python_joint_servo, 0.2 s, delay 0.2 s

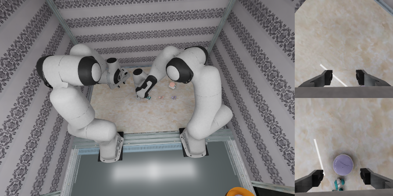R joints 27 32 15 -126 -19 156 25, 393 67 49, -1 0 -100, 97 -23 -1, 70. L joints -13 10 3 -146 -1 156 -4, 448 234 122, 0 0 -100, 65 -76 0, 47. Camera -191 -2 981, 49 1 -87, -5 -100 -5
right.servo_j([0.470, 0.565, 0.260, -2.198, -0.327, 2.720, 0.434])
right.gripper.move(0.070)
left.servo_j([-0.219, 0.179, 0.053, -2.554, -0.025, 2.731, -0.062])
left.gripper.move(0.047)

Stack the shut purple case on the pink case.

right.servo_j([0.480, 0.583, 0.248, -2.182, -0.350, 2.726, 0.453])
right.gripper.move(0.072)
left.gripper.move(0.048)
